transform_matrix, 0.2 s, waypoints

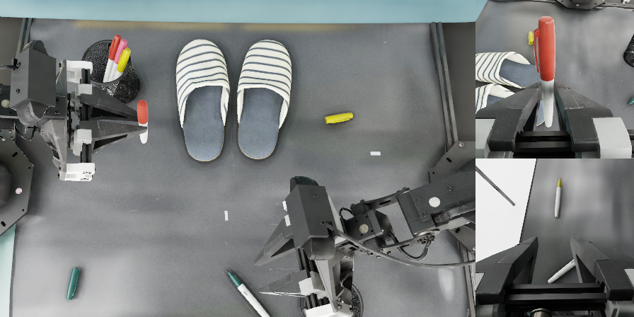R -149 -52 214, -31 77 -56, 94 15 -31, 32. L 46 122 246, 12 -90 -42, -99 -13 0, 10. Camera -159 -21 784, 28 1 -96, 2 -100 -1
right matrix: 0.154 0.940 -0.305 -0.149 0.620 0.149 0.771 -0.052 0.770 -0.308 -0.559 0.214; gripper: 0.032
left matrix: 0.057 -0.991 0.121 0.046 -0.413 -0.133 -0.901 0.122 0.909 0.002 -0.417 0.246; gripper: 0.010

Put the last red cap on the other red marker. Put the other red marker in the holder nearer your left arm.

right matrix: 0.187 0.935 -0.300 -0.148 0.686 0.094 0.721 -0.045 0.703 -0.341 -0.625 0.205
left matrix: 0.099 -0.975 0.200 0.074 -0.434 -0.223 -0.873 0.137 0.896 -0.001 -0.445 0.241; gripper: 0.000
